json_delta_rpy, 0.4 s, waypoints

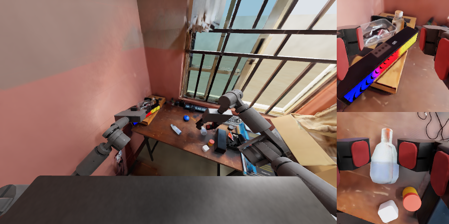R 679 -338 83, 25 5 -97, -5 -100 -6, 15. L 795 238 235, 90 -9 -43, -10 -100 1, 106. Base. Head 0 43. Camera 134 -1 796, 73 0 -68, 0 -100 0

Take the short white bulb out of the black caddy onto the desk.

{"right": {"position": {"x": 29.6, "y": 122.1, "z": -16.0}, "rotation": {"roll": -3.5, "pitch": -3.4, "yaw": 9.6}, "grip": 0.05}, "left": {"position": {"x": -0.3, "y": -0.8, "z": 0.7}, "rotation": {"roll": -0.1, "pitch": -0.1, "yaw": -0.2}}, "base": {"forward": 0.0, "left": 0.0, "turn_left": 0.2}, "head": {"pan": 0.0, "tilt": -0.1}}
